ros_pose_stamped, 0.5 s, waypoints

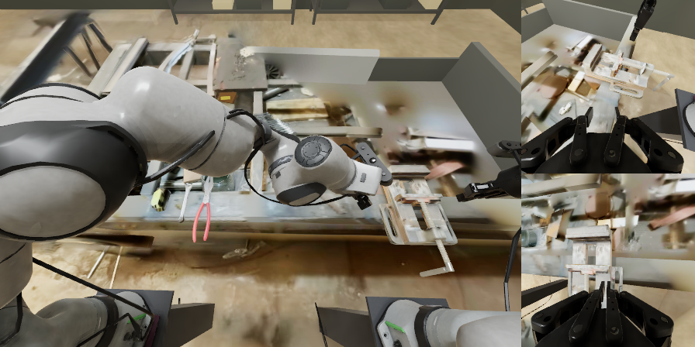R 340 -597 138, 13 14 -98, 3 -99 -14, 8. L 353 -297 124, 12 -61 -78, -95 -30 8, 49. Camera 66 2 715, 51 2 -86, 2 -100 -1
right_pose: {position: {x: 0.3402, y: -0.5968, z: 0.1375}, orientation: {x: -0.995, y: -0.011, z: -0.067, w: 0.069}}
right_gripper: {position: 0.0081}
left_pose: {position: {x: 0.3530, y: -0.2974, z: 0.1244}, orientation: {x: 0.768, y: -0.548, z: 0.241, w: 0.225}}
left_gripper: {position: 0.0489}

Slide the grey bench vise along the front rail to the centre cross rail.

right_pose: {position: {x: 0.3468, y: -0.6180, z: 0.1039}, orientation: {x: -0.997, y: -0.017, z: -0.042, w: 0.070}}
right_gripper: {position: 0.0008}
left_pose: {position: {x: 0.3677, y: -0.4264, z: 0.1032}, orientation: {x: 0.657, y: -0.640, z: 0.285, w: 0.278}}
left_gripper: {position: 0.0490}
